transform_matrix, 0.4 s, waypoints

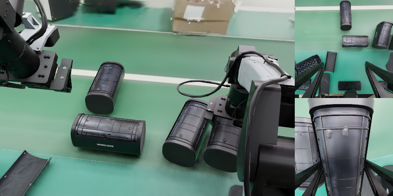R 400 -205 116, 26 -6 -96, -24 -97 -1, 96. L 273 225 307, 48 1 -88, 1 -100 -1, 98. Camera -138 -52 647, 76 11 -64, 14 -99 0
right matrix: 0.934 -0.242 0.265 0.400 -0.235 -0.970 -0.057 -0.205 0.270 -0.010 -0.963 0.116; gripper: 0.096
left matrix: 0.879 0.007 0.477 0.273 0.003 -1.000 0.010 0.225 0.477 -0.008 -0.879 0.307; gripper: 0.098

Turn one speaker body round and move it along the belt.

right matrix: 0.979 -0.043 0.197 0.395 -0.045 -0.999 0.007 -0.244 0.197 -0.016 -0.980 0.121; gripper: 0.059
left matrix: 0.879 0.007 0.477 0.272 0.003 -1.000 0.010 0.225 0.477 -0.008 -0.879 0.307
